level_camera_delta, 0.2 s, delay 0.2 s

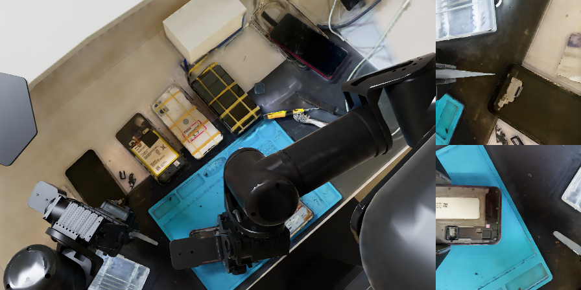R 18 904 -30, -19 98 -4, -16 1 99, 70. L -171 881 -9, 19 98 -8, 43 -1 90, 9. Camera 935, 0 98 18, 100 0 0

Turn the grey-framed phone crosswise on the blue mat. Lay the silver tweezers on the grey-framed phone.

R503500490500465501483 L500500500500500500491
